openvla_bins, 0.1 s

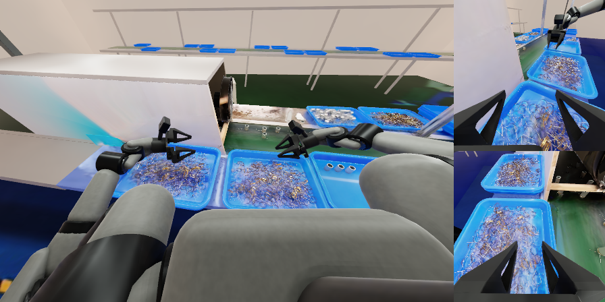R 220 2 533, -81 37 46, 7 -72 69, 43. L -147 -28 516, 91 -6 42, 34 68 -65, 89. Base. Camera 501, 0 -69 -72

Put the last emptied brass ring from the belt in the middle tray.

128 128 128 128 128 128 127 128 128 128 128 128 128 252 128 128 128
